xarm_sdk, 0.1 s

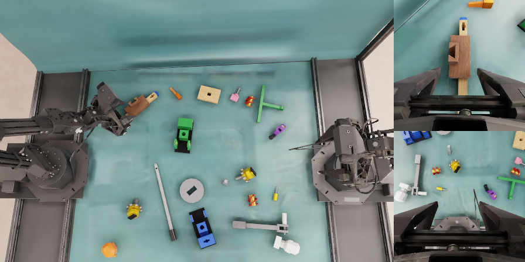R 2 -308 266, 1 54 -84, 100 -1 0, 70. L 207 251 43, 47 -53 -71, -74 -67 1, 62. Camera -159 -6 1039, 28 2 -96, 1 -100 -1
right.set_servo_cartesian([2.0, -308.5, 266.3, 179.8, -33.0, 89.4])
right.set_gripper_position(850)
left.set_servo_cartesian([207.1, 251.3, 43.3, 179.2, -44.9, -47.4])
left.set_gripper_position(758)

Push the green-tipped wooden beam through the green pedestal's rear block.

right.set_servo_cartesian([2.0, -308.4, 266.5, 179.9, -33.0, 89.3])
left.set_servo_cartesian([213.8, 243.7, 31.1, 179.3, -45.5, -47.6])
left.set_gripper_position(749)
